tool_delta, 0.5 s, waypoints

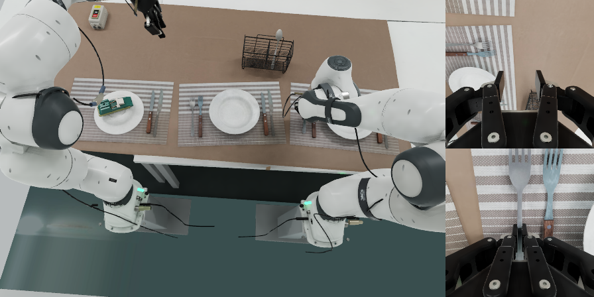R 350 996 513, 0 100 0, 99 1 -12, 8. L -208 732 711, 23 97 0, -1 0 100, 42. Camera 1022, 0 94 35, 100 -1 0

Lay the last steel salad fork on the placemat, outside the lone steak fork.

R496505509500499498492 L500500500500500500499
